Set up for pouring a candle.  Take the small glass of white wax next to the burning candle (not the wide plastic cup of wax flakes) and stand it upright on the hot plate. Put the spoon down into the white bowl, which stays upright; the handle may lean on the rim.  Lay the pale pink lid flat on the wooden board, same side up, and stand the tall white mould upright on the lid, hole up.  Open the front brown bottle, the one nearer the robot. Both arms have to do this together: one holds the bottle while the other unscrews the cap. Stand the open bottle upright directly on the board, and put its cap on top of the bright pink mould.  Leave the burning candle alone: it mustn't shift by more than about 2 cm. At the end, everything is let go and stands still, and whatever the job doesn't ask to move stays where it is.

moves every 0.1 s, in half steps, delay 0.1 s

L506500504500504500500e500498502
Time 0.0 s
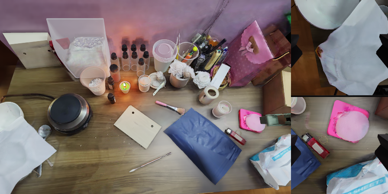C565 R610626293498596526600500507077e633608234 L387624283501600500600499503077e371600239

R500498504 L523504517502516504500e499492510
R502498504 L545508528502530506500e499486518
L564514533502542508500e501480526
L577522530499550510500e500474530
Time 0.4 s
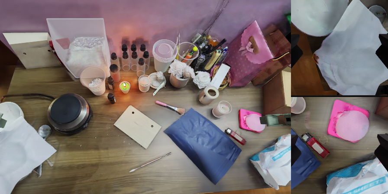C565 R610626293498596526600500507076e633608234 L393625287498600500599502488076e371598242

L579532524497552512500e502472534
L577540516495552512500e502470534
L570548506493550512500e504470532
L556550497491544512500e505472528
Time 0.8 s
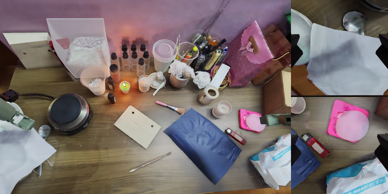C565 R610626293498596526600500507076e633608234 L410632291490600499587508452076e372592248

L540546492492536510500e505476524
L526538491494526508500e503482518
L514524495496516506500e503490510
L506510500498508502500e502496504
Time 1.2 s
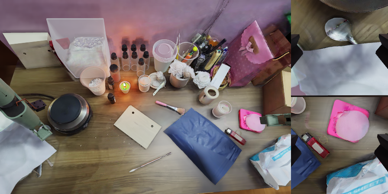C565 R610626293498596526600500507076e633608234 L417641289484599496574510433076e372588252

L504502502
hold
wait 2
L500506502502500500494
L500510502502500500494
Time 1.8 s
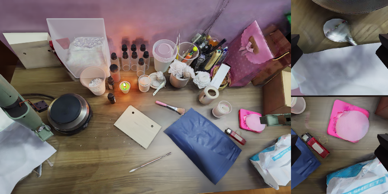C565 R610626293498596526600500507076e633608234 L418642289483598496572510432076e373587253

L498516500500500500488
L498520500500500500488
L498522500500502500488
L498520498500502500488
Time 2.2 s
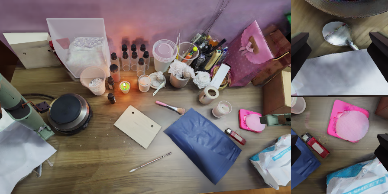C565 R610626293498596526600500507076e633608234 L418645289483599497572510432059e372588252

L498512498500500500488
L498512500500500500488
L498514502500500500488
L498514500500500500488
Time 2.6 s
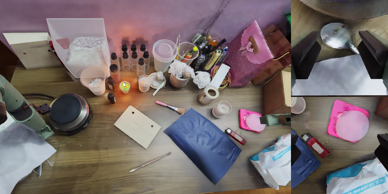C565 R610626293498596526600500507076e633608234 L417648289484599496572510432041e371589251

L498512500500500500488
L498512500500500500488
L498512500500500500488
L498510500500502500488
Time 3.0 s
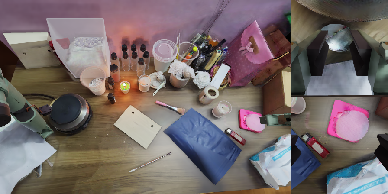C565 R610626293498596526600500507076e633608234 L417650289484599496573509432022e371590250

L500508500500502500490
L500508500500500500492
L498508500500500500494
L498508500502500500495
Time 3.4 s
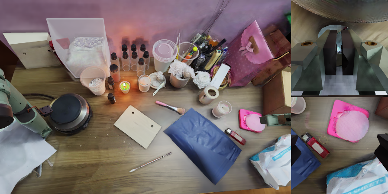C565 R610626293498596526600500507076e633608234 L416652289484599496572509431003e370590249

L500506500
L500506500
L500506502
L500506500500500500504
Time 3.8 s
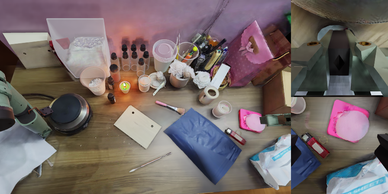C565 R610626293498596526600500507076e633608234 L416653289484599497572510432000e370590248

hold
L500504500
L500504502
L498504502
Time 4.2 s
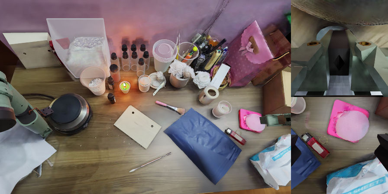C565 R610626293498596526600500507076e633608234 L416654289484599497572510432000e370591248

L500506500
L500506500
hold
L500502500
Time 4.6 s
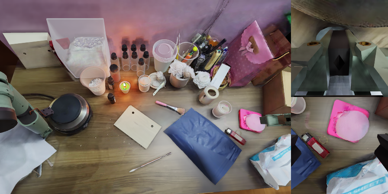C565 R610626293498596526600500507076e633608234 L416655289484599497573510432000e370591248

L500504500
L500504500
hold
hold
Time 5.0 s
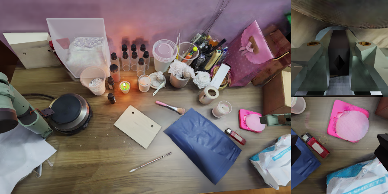C565 R610626293498596526600500507076e633608234 L416656289484599497573510432000e370591247

hold
hold
L500504500
L502506498
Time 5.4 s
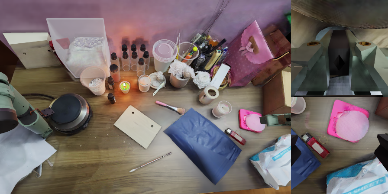C565 R610626293498596526600500507076e633608234 L416656289484599497572510432000e370591247

L512504491500494500500
L519502485500488500500
L523500485500488500500
L523500483500488500500
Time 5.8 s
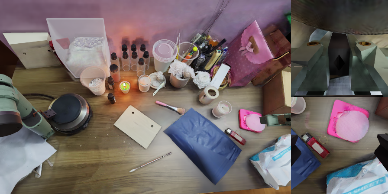C565 R610626293498596526600500507076e633608234 L418657287483599496576510436000e371592247

L523500483500488498500
L523502483502488498500
L523500485502488500500
L525500485500488500500
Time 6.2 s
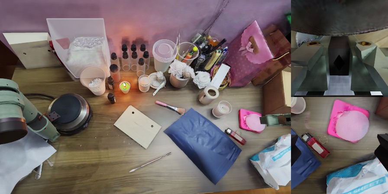C565 R610626293498596526600500507076e633608234 L423657284485599495582510444000e375595246

L525500485500488500500
L525500487500488500500
L527500489500488498500
L526500491502488498500
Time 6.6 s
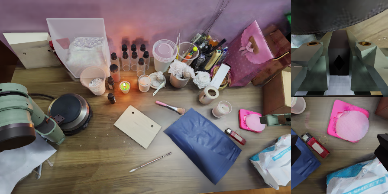C565 R610626293498596526600500507076e633608234 L428657281485599494587510452000e380597245

L526500491502488500500
L527500489500490500500
L527500489500490500500
L526500491500488500500
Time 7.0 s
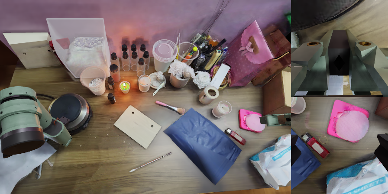C565 R610626293498596526600500507076e633608234 L433657279486599494591510459000e385598244

L526500491500488500500
L526500491502490498500
L518496493502492498500
L512490495
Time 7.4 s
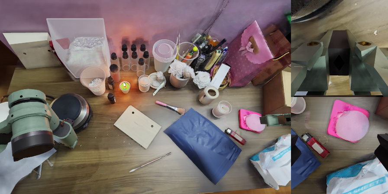C565 R610626293498596526600500507076e633608234 L438657277487599493594510467000e389600244

L508484494500492500514
L504480494500488498506
L505482488502476496506
L507486484506466496500
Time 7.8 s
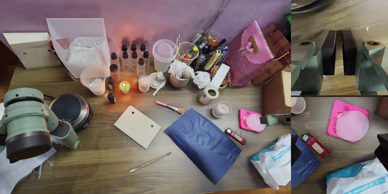C565 R610626293498596526600500507076e633608234 L440653276488599493597510476006e391601243

L509488480506464496505
L509488480504464496505
L509488480504466496508
L509488480504464494506
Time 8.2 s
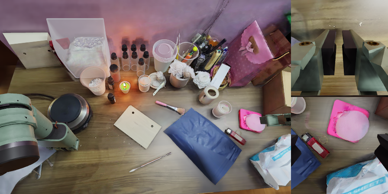C565 R610626293498596526600500507076e633608234 L441650272493600495600507503008e394604238

L509488480504464494509
L509488480504464496506
L509488480504464496508
L509488480506464496505e505510480
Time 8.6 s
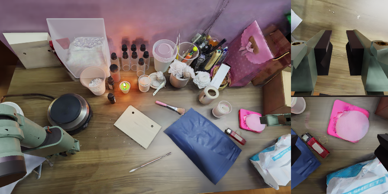C565 R610626293498596526600500507076e633608234 L443648268497600497595504531016e397608232

L507490484504470496506e497506488
L505492488504478496500
L502496494502488498500
hold
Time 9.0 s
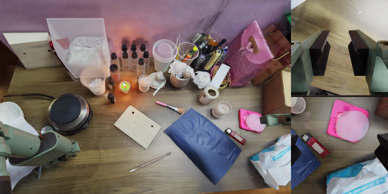C565 R610626293498596526600500507076e633608234 L444646266500600500587500549022e398609229

hold
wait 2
L500500502500504500500e498498504
L495500510500512500500e487494511
L489500517502522502500e475490519
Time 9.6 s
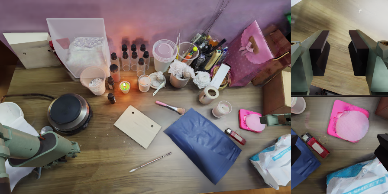C565 R610626293498596526600500507076e633608234 L444646265500600500588500548022e397609229

L483500527502532502500e463482528
L476502533502542502500e452476536
L472500539502548502500e444470539
L466500540502550502500e438464543
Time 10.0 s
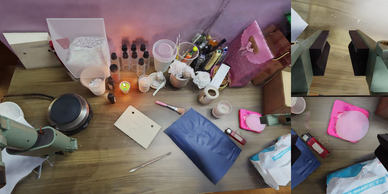C565 R610626293498596526600500507076e633608234 L441646271499600501597501522022e390605235

L460498540500552504500e434456545
L456496538498554504500e432450545
L454494538498554502500e432448541
L450494536498552502500e432446535
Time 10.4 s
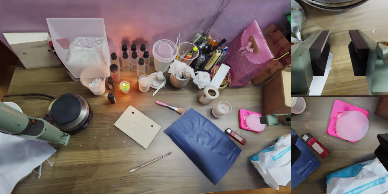C565 R610626293498596526600500507076e633608234 L433645279498600501598502482022e376596244

L450492532496548502500e434444533
L453488528496542502500e440444529
L457488524496536500500e447448521
L461488520496530500500e453454516
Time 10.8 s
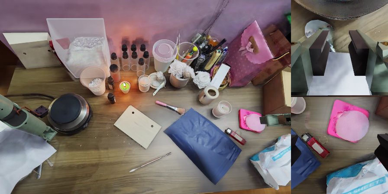C565 R610626293498596526600500507076e633608234 L423644285497600499586502449022e363585250

L465490516496524500500e461462510
L475492513498518498500e472472507
L486494507500510498500e482482503
L494498502e494492502
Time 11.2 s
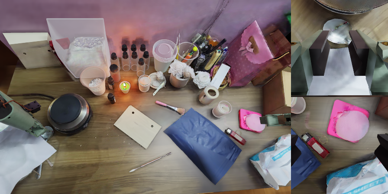C565 R610626293498596526600500507076e633608234 L417642288498600497577500436022e356578252

hold
hold
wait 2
L500506500500500500508
L500514500500500500508
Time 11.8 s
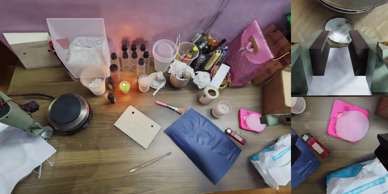C565 R610626293498596526600500507076e633608234 L417642288498600497576500435023e355578252

L500520500500500500517
L500526500500500500513
L498528498498500500519
L498526498498500500513
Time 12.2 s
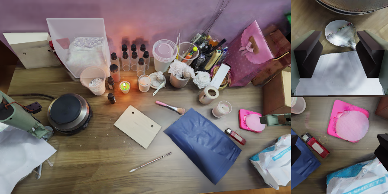C565 R610626293498596526600500507076e633608234 L416646288498600497576500435040e355579251

L500516500500500500508
L500514500500500502511
L500518500500500502510
L500516498500500500508
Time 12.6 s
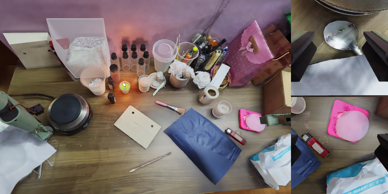C565 R610626293498596526600500507076e633608234 L416650288497600497576500435054e355580250

L498516498500500500505
L498516500
L500516500
L500512500
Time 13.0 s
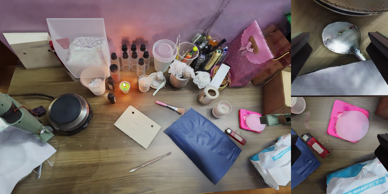C565 R610626293498596526600500507076e633608234 L416653288497600497576500435060e355581249

L500510498
L500510498
L500512500
L500510500
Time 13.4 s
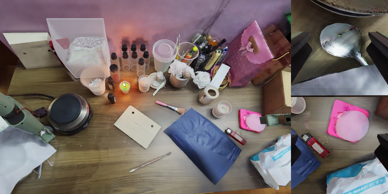C565 R610626293498596526600500507076e633608234 L416655288497600497576500435061e355582248

L498510500
L498506500
L500506500
L500506500
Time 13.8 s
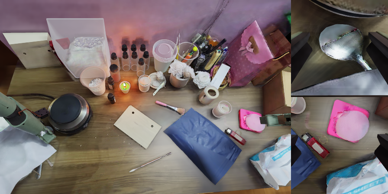C565 R610626293498596526600500507076e633608234 L416657288497600497576500435061e355582248

L500506500
L500504500
L500504498
L500506500
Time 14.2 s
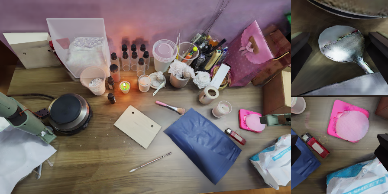C565 R610626293498596526600500507076e633608234 L416658288497600497576500435061e355583247

L500504500
L500502500500500500495
L500502500500500500495
L500500500500500500495
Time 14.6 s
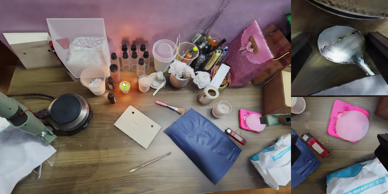C565 R610626293498596526600500507076e633608234 L416659288497600497576500435058e355583247

L498500500500500500492
L500500500500500500492
L500500500500500500492
L500500500500500500492
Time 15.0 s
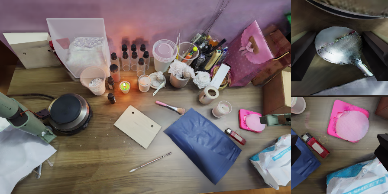C565 R610626293498596526600500507076e633608234 L416659288497600497576500435050e355583247

L500500500500500500495
L500500500500500500495
L500498500500500500506
L500496500
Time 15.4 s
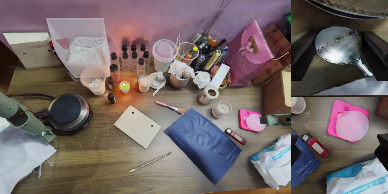C565 R610626293498596526600500507076e633608234 L416659288497600497576500435050e355583247

L500494500
L500492500
L500492500
L500494500
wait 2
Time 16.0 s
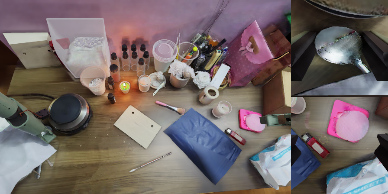C565 R610626293498596526600500507076e633608234 L417658288498600497576500435050e356583247

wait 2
L506498496500498500500
L510500493500496500500
L515500489500494500500
L521500487500492500500
L523500487500492500500
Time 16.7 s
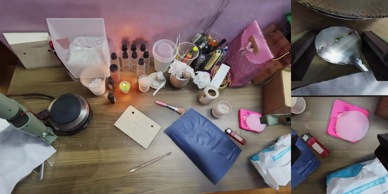C565 R610626293498596526600500507076e633608234 L419657286498600497579500438050e357584247

L523500487500492500500
L521500485500492500500
L521500485500492500500
L523502487500490500500
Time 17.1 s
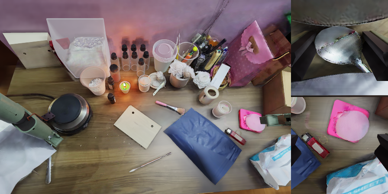C565 R610626293498596526600500507076e633608234 L423657284498600497583500444050e360586248

L525502487500490500500
L525500487500490500500
L523500489500488500500
L524500491500488498500
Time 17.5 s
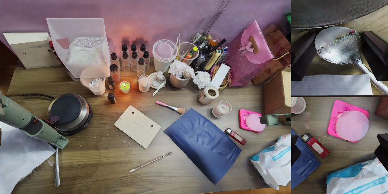C565 R610626293498596526600500507076e633608234 L428657281498600497587500451050e364588247

L524500491500488500500
L525500489500488500500
L525500489500488500500
L524500491500488500500
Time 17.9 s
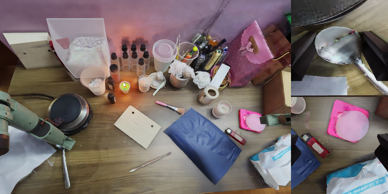C565 R610626293498596526600500507076e633608234 L433657279499600497591500459050e368590247

L524500491500488500500
L522504491500490500500
L522506491500492500500
L516506493
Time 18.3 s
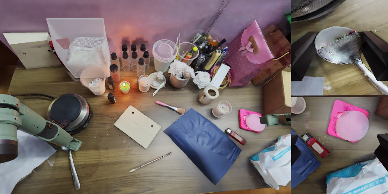C565 R610626293498596526600500507076e633608234 L438657277499600497594500467050e372592247

L510506497
L502504498500500500514
L500502500500500500513
L500500500500500500510
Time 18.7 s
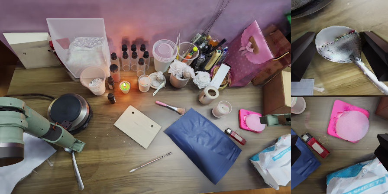C565 R610626293498596526600500507076e633608234 L439658277499600496595500468056e374593247

hold
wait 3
L500494500
L500486500
L500480500
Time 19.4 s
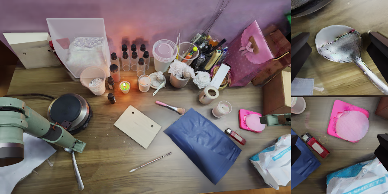C565 R610626293498596526600500507076e633608234 L439658276499600496595500468061e374593247

L502474500
L504474494500490500496
L505478488502480500500
L507484482502474500495
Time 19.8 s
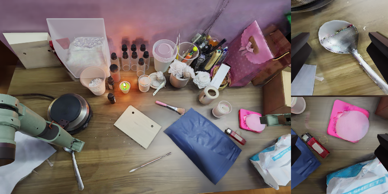C565 R610626293498596526600500507076e633608234 L440653276499600497597500474060e375593248

L509488482502472500493
L507492486500480498494
L505492488500482498492
L507492486500478500493
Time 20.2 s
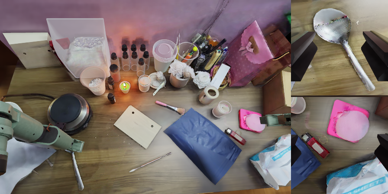C565 R610626293498596526600500507076e633608234 L441650273500600497600500492050e377595246

L507494484502478500494
L505496490502488500500
L502496492500490500493
L505494490500484500495
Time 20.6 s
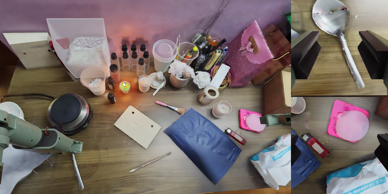C565 R610626293498596526600500507076e633608234 L442649270500600498600500505043e379597244

L505494490500484500495
L505496490500486500500
L504496492500488500500
L504496494500490500495
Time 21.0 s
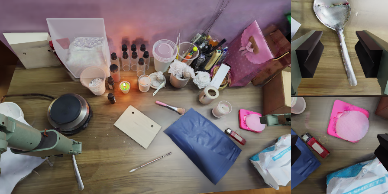C565 R610626293498596526600500507076e633608234 L443648268500600498599500516036e381599243

L502496494502490500495
L502496494502490500494
L502498494500492500500
L502498494500494500500
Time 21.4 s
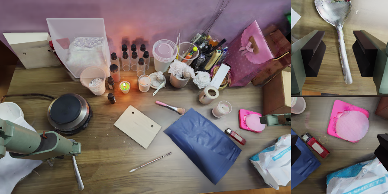C565 R610626293498596526600500507076e633608234 L443647267500600499597500524031e382600241

L502498494500494500500
L502498496500492500500e513510489
L502498496500492500500e513510489
L502498494
